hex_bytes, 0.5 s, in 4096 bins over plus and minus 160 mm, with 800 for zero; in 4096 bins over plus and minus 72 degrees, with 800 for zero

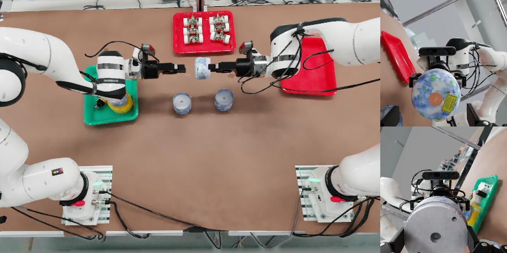R 48 811 512, -100 0 0, 0 91 42, 81. L -43 813 512, 100 -1 1, 0 -91 -42, 89. Camera 1051, -3 95 31, 100 3 0

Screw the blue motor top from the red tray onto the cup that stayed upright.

7FC7FF8058008008008BD7F280292D800800800000
